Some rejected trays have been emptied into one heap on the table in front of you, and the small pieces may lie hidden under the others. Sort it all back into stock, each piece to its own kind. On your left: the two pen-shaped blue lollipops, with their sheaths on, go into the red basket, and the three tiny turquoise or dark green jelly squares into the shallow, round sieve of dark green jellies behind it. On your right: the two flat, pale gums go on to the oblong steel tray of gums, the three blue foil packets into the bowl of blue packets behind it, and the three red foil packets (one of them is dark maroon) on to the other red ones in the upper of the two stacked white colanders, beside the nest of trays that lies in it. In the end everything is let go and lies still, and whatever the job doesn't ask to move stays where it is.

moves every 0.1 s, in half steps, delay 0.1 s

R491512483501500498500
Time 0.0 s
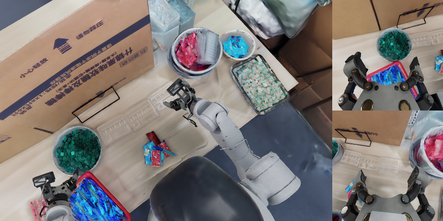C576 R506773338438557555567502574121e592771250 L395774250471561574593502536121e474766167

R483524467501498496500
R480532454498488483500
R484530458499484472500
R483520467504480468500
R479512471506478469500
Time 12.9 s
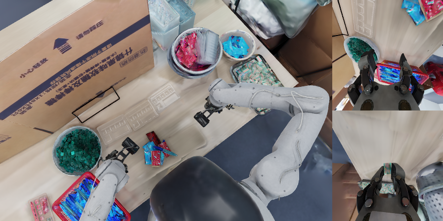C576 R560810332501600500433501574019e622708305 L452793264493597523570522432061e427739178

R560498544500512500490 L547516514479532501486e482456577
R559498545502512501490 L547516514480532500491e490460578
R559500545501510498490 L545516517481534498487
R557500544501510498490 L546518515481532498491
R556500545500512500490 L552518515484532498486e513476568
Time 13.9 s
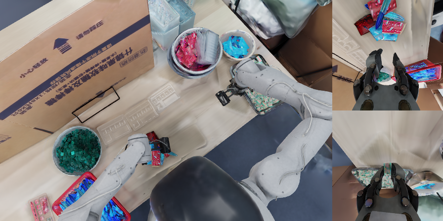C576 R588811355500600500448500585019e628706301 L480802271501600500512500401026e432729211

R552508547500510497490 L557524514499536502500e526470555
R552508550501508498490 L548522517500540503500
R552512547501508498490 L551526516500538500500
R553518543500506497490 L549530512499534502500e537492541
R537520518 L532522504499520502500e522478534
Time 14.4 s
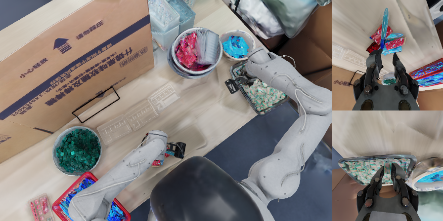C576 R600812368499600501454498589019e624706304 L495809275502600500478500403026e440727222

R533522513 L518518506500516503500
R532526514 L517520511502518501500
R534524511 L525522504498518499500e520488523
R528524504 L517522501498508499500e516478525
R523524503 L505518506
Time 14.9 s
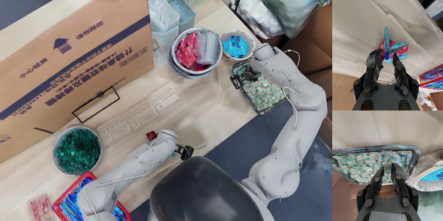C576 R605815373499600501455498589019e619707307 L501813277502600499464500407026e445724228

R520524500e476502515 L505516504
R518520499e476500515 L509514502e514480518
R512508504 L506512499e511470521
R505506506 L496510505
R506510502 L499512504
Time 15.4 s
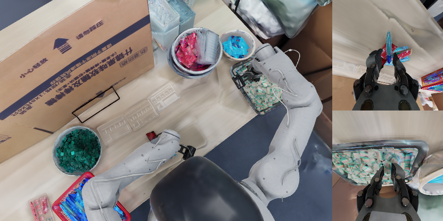C576 R608818374500600501455499589019e614708310 L503816277501600500464500407026e448720232

R511516499 L503514502e513480515
R515518494 L504514498e514472518
R510514493 L493504502
R507512490 L493502502
R506510489
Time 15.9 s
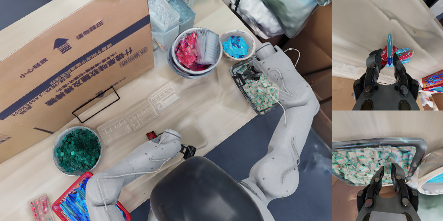C576 R609819376500600501455499589019e613710311 L503818278501600500464500407026e451717234

R507510490
R507510490
R505506494
R502504497
hold
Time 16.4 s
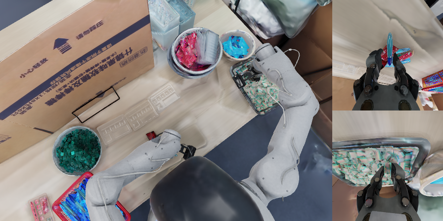C576 R610820375501600500455500589019e613710311 L503818278501600500464500407026e450717234

hold
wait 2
L498502496
L497506490
L496506489
L498508493e509476512
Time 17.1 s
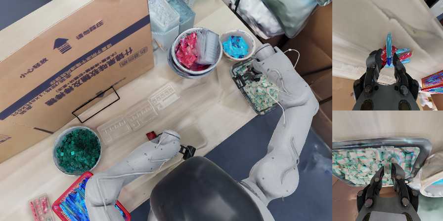C576 R610820374501600500455500589019e612710311 L503819277501600500464500407026e450716234

L500510497e515472517
L496506502
L499508502
L503508500
L504510498e513492510
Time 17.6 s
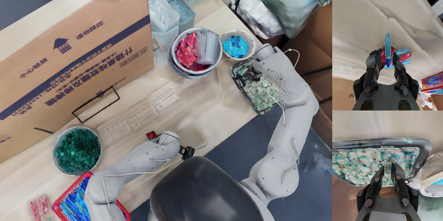C576 R610820374501600500455500589019e612710311 L502821277501600500465500406026e452714236

L504512498e514490511
L499508502
L500508500
L503510500
L504512498
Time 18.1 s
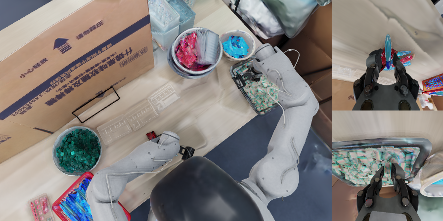C576 R610820374501600500455500589019e612710311 L502823277501600500465500406026e454713237

L504510498
L502506497e509494505
L502504497e508492506
hold
hold
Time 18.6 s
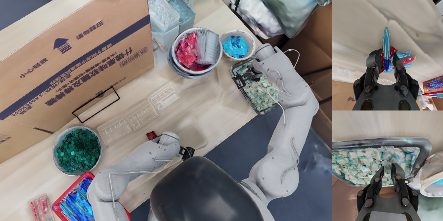C576 R610820374501600500455500589019e612710311 L503824276501600500465500407026e455713238

hold
hold
R500500500500500500516 L501500498500500500482
R500500500500500500516 L501500498500500500482
R500500500500500500513 L500500500500500500491
L502500501500500500495
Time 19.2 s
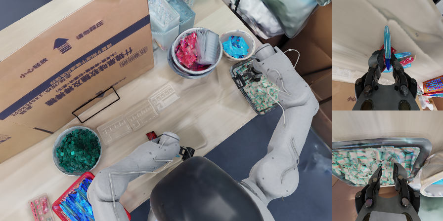C576 R610820374501600500455500589033e612710311 L503825276501600500464500407015e455713238

L502500501500500500495
L502500501500500500495
hold
R500488500 L500486500
R500476500 L501472498
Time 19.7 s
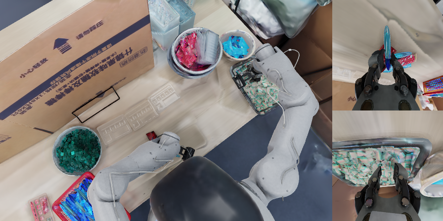C576 R610821374501600499454501589033e614709310 L503824276501600499464500407015e454711238

R496446505 L500450503500500500486
R494424508 L498436503
R493446512 L498456506
R493476512 L498484503
R495492506
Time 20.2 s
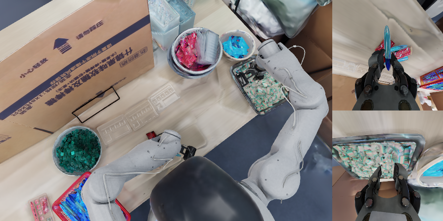C576 R611811374502600499454501589033e618705308 L503814276501600499464500407014e452706238

R495492506
R495492506
R495492506
R498496503
hold
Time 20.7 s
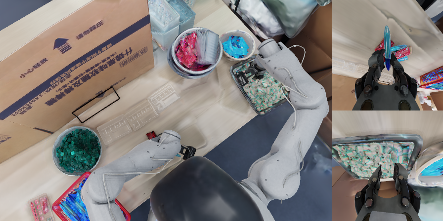C576 R610810374501600500454501589033e619704307 L503814276501600499464500407014e451705237

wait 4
R481498483 L481492488500496500490
R463498466 L461486475
R446496456499494504500 L446482469500490500490
R443496453500486503500 L444480465500484500490
R444496452500480503500 L442480463500484500490
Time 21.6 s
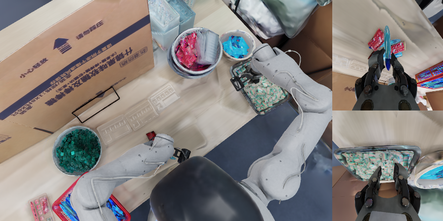C576 R602810366502600500450501587033e624703304 L494810270501600500472500404014e443701233

R442496451499476502500 L444480462500484500490
R444496452499476502500 L442482461499484502490
R444498452499476502500 L442482461499484502490
R447500451500476500500 L441484462500484500490
R446500449500476500500 L441484462500484500490
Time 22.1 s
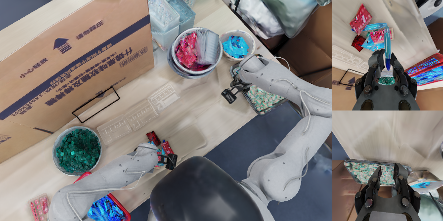C576 R588809354501600501433501574033e627702302 L479805260501600499486500401014e430695222

R446500449499474502500 L442486461500484500490
R447500451499474502500 L442486461500484500490
R445500450499476502500 L442488461499484502490e459496436
R445500450500474500500 L441488462502484501490e461500432
R445502450500474500505 L446490461501482498490
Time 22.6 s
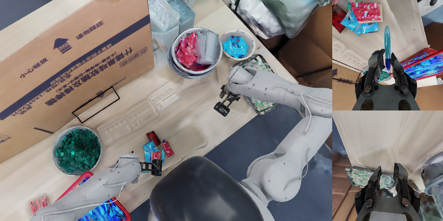C576 R574809342501600501418500557033e626702302 L465802251501600500500500400014e420691207

R446504449498474499505 L443492459500482500490
R447504447498474499500 L441492462500484500490
R448508443498474499500 L442494461500484500490
R449510441497474500500e458480528 L442494461500484500490e480504424
R448510440496474499500e450474532 L442496461500484500490e483508424
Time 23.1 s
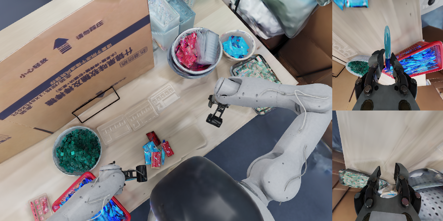C576 R560810329500600501407500538038e620700307 L450799241501600500515500401014e414689190

R448502453500474497500 L442498461500482500490
R441500455500474500500 L443498459500482500490
R445504447500474500500 L442498461500484500490
R448510443498474499500e430480529 L442498461500484500490
R448510440497474498505e420476529 L440500459500482500490
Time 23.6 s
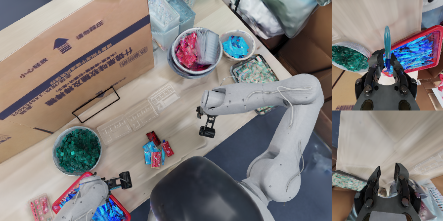C576 R546810318499600501401499517038e607696313 L435798231501600500530500405014e412689172

R449504451500472497505 L439500461499482502490
R443502453500472500500 L439502461499482502490
R445506447498474499500 L439502461500482500490
R448510440498474499500e409484511 L444510462500486500490
R448510440497474500500e404480507 L449518468500490500490
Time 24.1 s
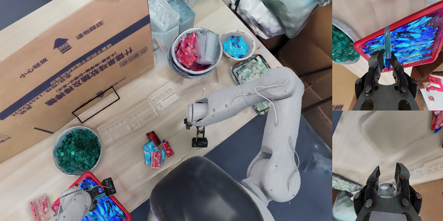C576 R531810306499600501400499495042e589693318 L421799221501600500543500410014e413690159

R451506449500472497500 L464526475
R445504453501474498500 L474532478
R445506447498474499500 L485530483
R449512441497474498500e410494486 L490528487
R448516443498472499500e406492481 L496518495499500502516
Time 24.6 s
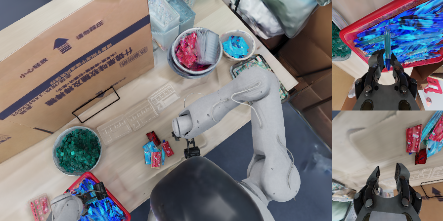C576 R517811294499600501404500472042e569691317 L414805217501600501546500411014e414692156

R452516448500470497500 L501508496499502502516
R451520455500474500500 L502504497500502500512
R458528453498478499500 L502504497
R481524465497488498500e446502479 L501502496e497490510
R486526472e455502480 L501490496e499486504
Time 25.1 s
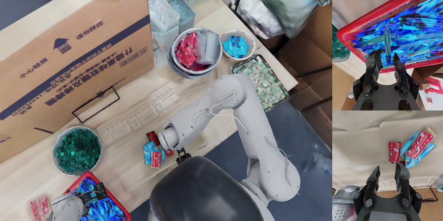C576 R506815284499600501411500454042e552692313 L414806217501600501545500411029e414692157

R488528483 L499476502
R488520486 L498482503
R499518482 L500482500
R498514486e482502491 L501478498
R499514484e480500490 L500478503
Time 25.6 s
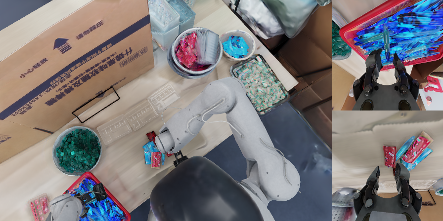C576 R503818283499600501411500454042e546693310 L414801217501600500545500411029e414690155

R505510491 L499482502
R500506497 L499484502
R500508497 L499486502e500484503
R499508494 L500486503e501482506
R502510491 L502484501
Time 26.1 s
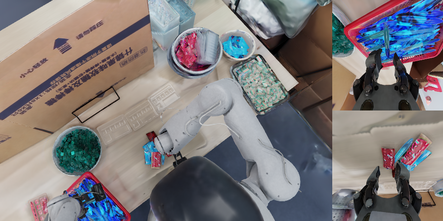C576 R503819283500600502412501453042e544693308 L414797217501600500545500411029e415688153

R503510490 L502488501
R506510489e489500494 L500496500
R505508491e489498494
R504504495
R501502498
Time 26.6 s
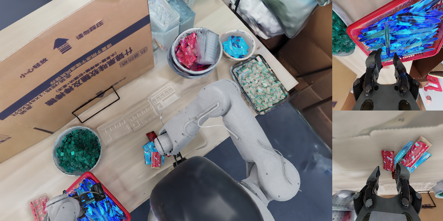C576 R504820281500600501412501453042e542693308 L414795217500600501545500411029e415687153

hold
hold
hold
hold
R498502503
R494504508
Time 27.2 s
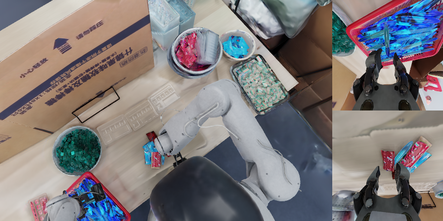C576 R504820281500600501411501454042e542693308 L414796217501600500545500411029e415687153

R494506508
R495506506500498500500
R495508506
R498508503
R499510502
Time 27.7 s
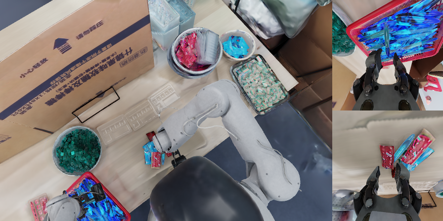C576 R501821285499600502412500453042e542693307 L414796217501600501545500411029e415687153

R499512502498496499500
R499510502
R499510502
R499512502
R502512501
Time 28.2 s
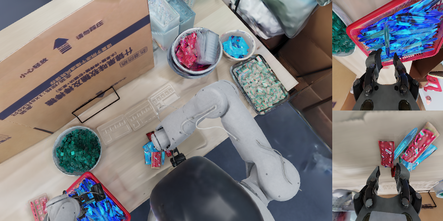C576 R499822287499600502412500452042e541694307 L414796217501600501545500411029e415687153

R502512497
R505514494
R506514492
R506516492
R505516494
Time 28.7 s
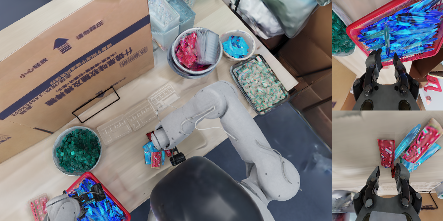C576 R499824288499600502412500452042e541695307 L414796217501600501545500411029e415687153

R506516492
R506514492
R505514491
R505516494
R506516492
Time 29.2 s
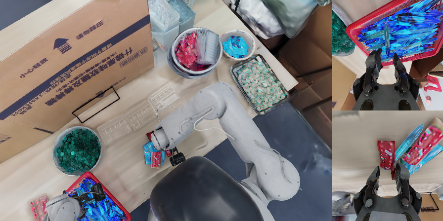C576 R499826288499600502412500452042e540697306 L414796217501600501545500411029e415687153

R506516492
R505516491
R506516492
R506514492
R506512492
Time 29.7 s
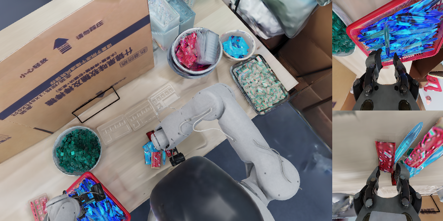C576 R499828288499600502412500452042e539699306 L414796217501600501545500411029e415687153

R506508492
R506506492
R505506494
R505506494
R504504495
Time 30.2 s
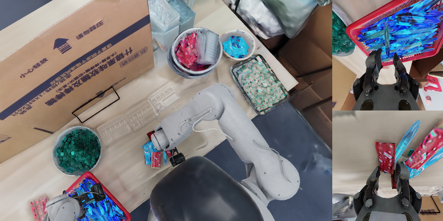C576 R499829287500600502412500452042e539700306 L414796217501600501545500411029e415687153

R500500500
hold
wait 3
R500502500
R500504500
R501504498500500500478
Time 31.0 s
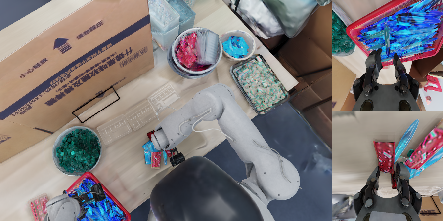C576 R499829287500600501412500452043e539700306 L414796217501600501545500411029e415687153

R501504498500500500478
R501502498502500501486
R501500498502500501490
R501500498499500502490
R501500498497500500490
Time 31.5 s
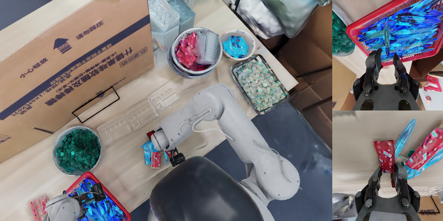C576 R499829287500600502413501451031e540699306 L414796217501600501545500411029e415687153

R501486498
R501472498
R498448503
R490428510
R488450509
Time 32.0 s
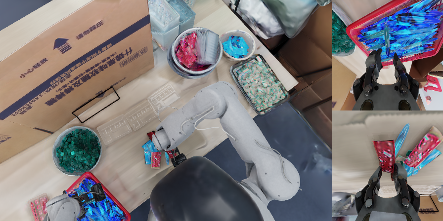C576 R501822286501600500413501451031e541696307 L414796217501600501545500411029e415687153

R488478509
R494490505
R494492505
R492492507
R495494506
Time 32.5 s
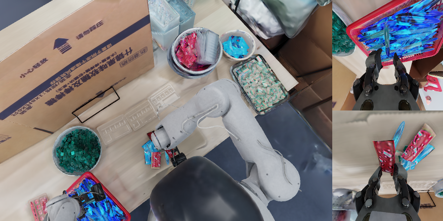C576 R500819286500600501413500451031e542692307 L414796217501600501545500411029e415687153

R498496503
hold
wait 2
R507486518502504501490
R512472537500508500490
R515464549501522498490
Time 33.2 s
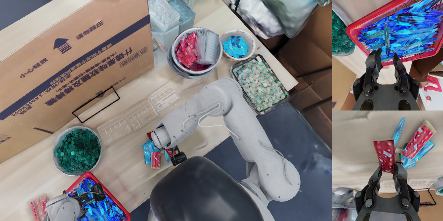C576 R501816289500600500411500454030e545689308 L414796217501600501545500411029e415686153

R517464553503534500490
R517464551502538501490 Le497484513
R514462551500538503490 Le498482516
R514462551500538503490
R515462549500538500490e530468503
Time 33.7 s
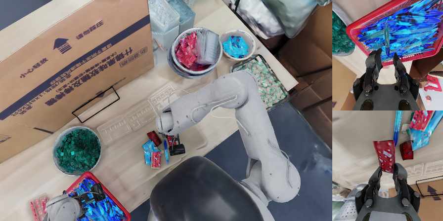C576 R505807302500600501401500486030e555683312 L414795217500600501545500411029e415685155

R515462549500538500490e526466499
R515462557503536500490
R516464558502538501490 Le499480517
R516464555502538501490 Le498478519
R519464555503538500490 L497498498
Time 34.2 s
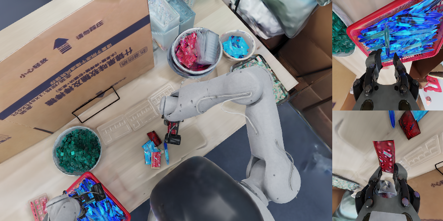C576 R509797314501600500402501520030e563676312 L414796217501600500545500411029e415683156

R517462553503538500490
R519464555504538501490 L520502513
R517464556506538502490 L540504526
R517464553506538505490e519470489 L556504533498492499500
R517462553506538505490e517470488 L558506532498484499500
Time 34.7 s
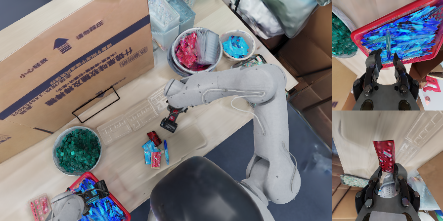C576 R513788326499600502415498553030e569670312 L421796221501600501549500413029e414681163

R520462556506536502490 L560506534498482499500
R517464556508538503490 L560506534497478500500
R517464556508538503490 L559506535499478502500
R517464553505538504490 L562508535500480500500
R517464556506538505490 L561508532498480499500
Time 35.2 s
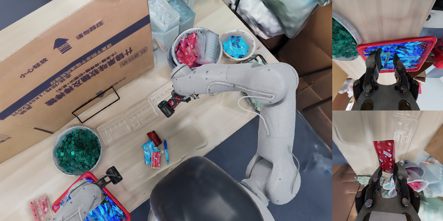C576 R517779338498600506438494578030e574665309 L436797231501600501567500426029e413681177

R517466556506538505490 L560508534498478499500e501520551
R519468555506538505490e524500501 L559508535500478500500e502526550
R519470557506538505490e525504504 L562508535500478500500
R513474555504538508490 L559508535499478502500
R512476557504538508490 L556510535499478502500
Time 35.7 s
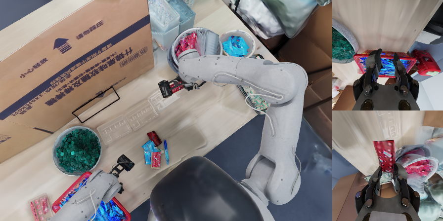C576 R521771351496599511469488594030e579664309 L451799241501600501582500443029e414687191

R518482559504538505490 L556512535500480500500
R516484561504538505490 L556514535500478500500e513536548
R516488561505538506490 L556514535499478502500e516542548
R519496557504536505490 L559514535500478500500
R522506557501536506490e505530516 L559516535500478500500
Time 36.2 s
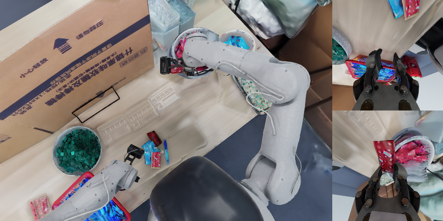C576 R523765366494598517503483599030e580665310 L466801250501600500593499462029e418695204

R521508559501538506490e504534518 L556518535499478502500
R515510557500538507490 L555520537500478503500
R515512557501538508490 L555520537502478501500
R516512558501538508490 L556522535502478501500
R516512558500536507490 L554522534500478503500e536550538
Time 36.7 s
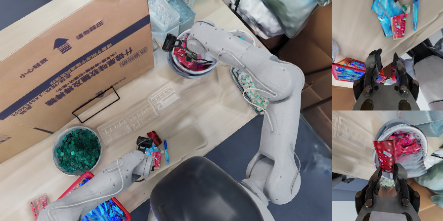C576 R527764382492597521538484591030e579672313 L481805260501600501599499484029e426705215

R516516555500536507490 L554524534499478502500e540552536
R514520551501536508490 L556526535500478500500
R511532541500534507490 L554530534502476501500
R511540531498532506490 L551532532500478503500
R509536515497518500490 L531522519500488503500
